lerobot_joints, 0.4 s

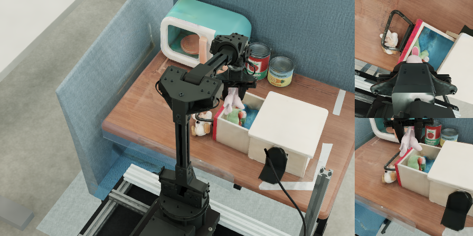R joints 5 -1 23 4 66 -23, 276 30 139, 0 0 -100, 45 -89 0, 27. Camera -566 -321 1089, 57 34 -75, 50 -86 -1
{"j1.pos": 5.2, "j2.pos": -1.5, "j3.pos": 23.2, "j4.pos": 3.8, "j5.pos": 66.2, "j6.pos": -22.8, "grip.pos": 49}

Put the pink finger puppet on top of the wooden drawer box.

{"j1.pos": -4.8, "j2.pos": 0.5, "j3.pos": 18.6, "j4.pos": 5.0, "j5.pos": 68.8, "j6.pos": -32.5, "grip.pos": 0}
